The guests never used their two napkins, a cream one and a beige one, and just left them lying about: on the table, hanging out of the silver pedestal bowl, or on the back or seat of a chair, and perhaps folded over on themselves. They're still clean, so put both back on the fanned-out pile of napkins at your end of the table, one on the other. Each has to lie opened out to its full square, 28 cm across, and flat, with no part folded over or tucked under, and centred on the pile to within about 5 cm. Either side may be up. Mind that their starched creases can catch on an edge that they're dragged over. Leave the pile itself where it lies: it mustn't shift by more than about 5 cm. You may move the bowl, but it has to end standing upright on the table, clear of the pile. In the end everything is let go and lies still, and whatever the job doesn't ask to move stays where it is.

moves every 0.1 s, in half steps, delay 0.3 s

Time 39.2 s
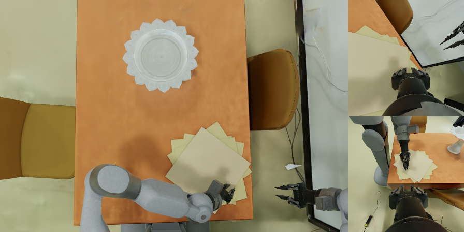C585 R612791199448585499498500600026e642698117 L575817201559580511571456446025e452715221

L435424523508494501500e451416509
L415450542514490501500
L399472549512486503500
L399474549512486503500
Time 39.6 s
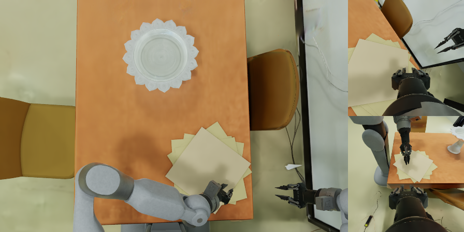C585 R612791199448585499498500600026e642698117 L569803203558580514573457446027e446705223

L399476551512488503500
L399476553512488505500e427446481
L402474555512486503500e430446477
L401472553514486503500
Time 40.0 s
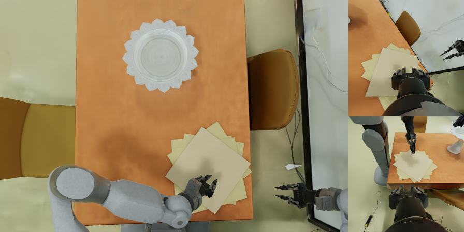C585 R612791199448585499498500600026e642698117 L549796215555579528578463450027e431694221

L403476551512488503500
L409478548510488503500
L425482541510490503500
L440486530508492501500
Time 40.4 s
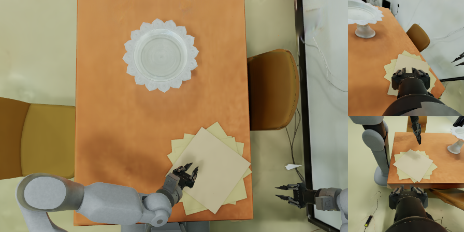C585 R612791199448585499498500600026e642698117 L529790228549576541584470455027e416685217

L461492517504494500500
L476494508
L492496501
hold
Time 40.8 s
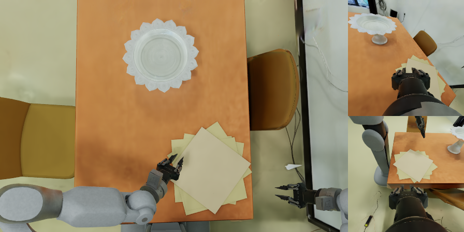C585 R612791199448585499498500600026e642698117 L515787237545574550587474459027e405680211

hold
hold
hold
hold
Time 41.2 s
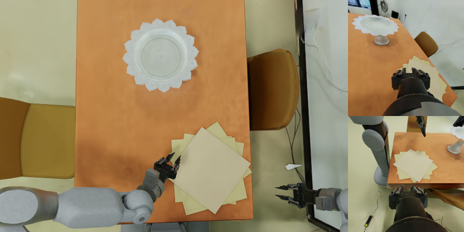C585 R612791199448585499498500600026e642698117 L513786238545574550588474460027e402680209

hold
hold
hold
hold
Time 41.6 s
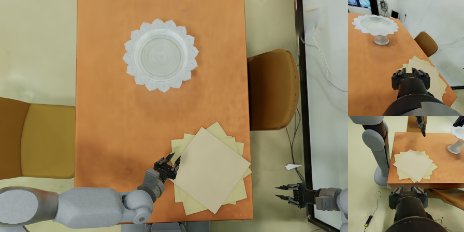C585 R612791199448585499498500600026e642698117 L513786237545574550588474460027e402680209

hold
hold
hold
hold
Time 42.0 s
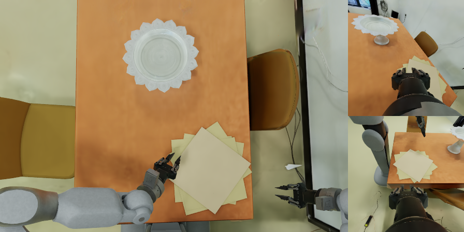C585 R612791199448585499498500600026e642698117 L513786237545574550588474460027e402680209

hold
hold
hold
hold
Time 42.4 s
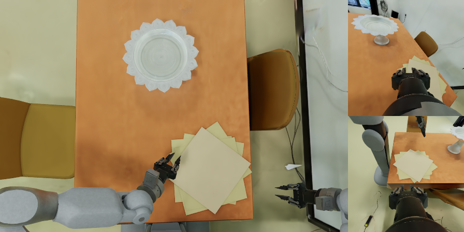C585 R612791199448585499498500600026e642698117 L513786237545574550588474460027e402680209

done
